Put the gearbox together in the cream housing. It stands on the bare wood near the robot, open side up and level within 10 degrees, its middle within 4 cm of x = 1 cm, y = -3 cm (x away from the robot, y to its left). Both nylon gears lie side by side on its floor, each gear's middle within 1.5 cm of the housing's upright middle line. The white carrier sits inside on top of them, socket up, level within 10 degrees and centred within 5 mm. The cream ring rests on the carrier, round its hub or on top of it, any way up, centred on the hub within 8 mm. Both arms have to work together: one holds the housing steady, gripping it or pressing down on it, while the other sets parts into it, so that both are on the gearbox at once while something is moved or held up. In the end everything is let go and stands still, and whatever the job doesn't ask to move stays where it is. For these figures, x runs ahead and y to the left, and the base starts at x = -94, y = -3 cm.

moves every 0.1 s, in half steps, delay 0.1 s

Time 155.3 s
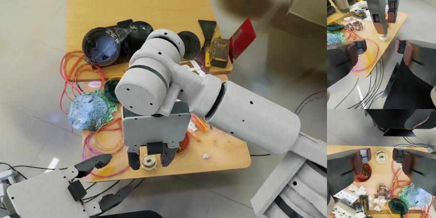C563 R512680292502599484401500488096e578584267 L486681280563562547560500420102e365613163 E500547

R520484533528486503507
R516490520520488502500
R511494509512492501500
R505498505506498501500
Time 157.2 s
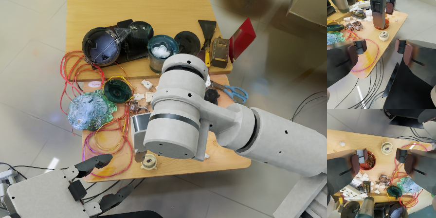C563 R516677298501600501402501480101e587587265 L486681280563562547559500420102e365613164 E500547

done
